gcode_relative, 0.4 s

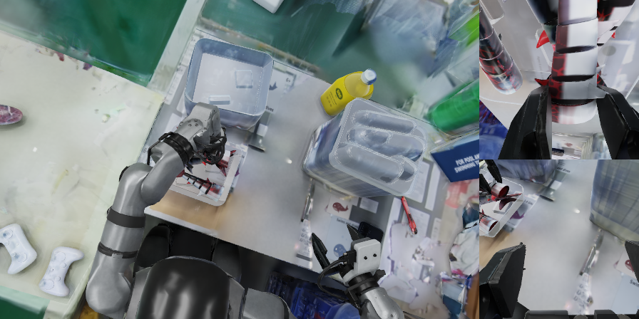R 167 -280 212, 74 33 -59, 37 -93 -5, 80. L 321 -11 62, -21 -27 -94, 97 -19 -16, 33. Camera 151 30 843, 21 -13 -97, 16 -97 16

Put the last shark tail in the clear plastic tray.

T2 G91 G1 X0.3 Y0.0 Z-4.4 A0.0 B0.1 C0.3 S43.8
